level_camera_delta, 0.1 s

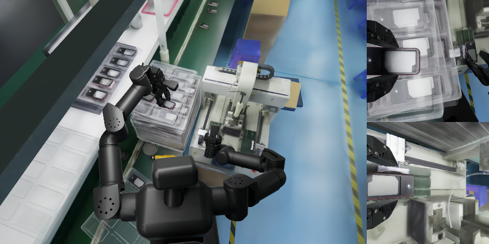R 191 1240 606, 19 70 69, 96 -1 -26, 66. L -119 997 707, 19 98 -9, -44 1 -90, 54. Camera 1350, -1 87 50, 100 1 0

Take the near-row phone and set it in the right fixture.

R493463486501493500501 L506471496500501499486
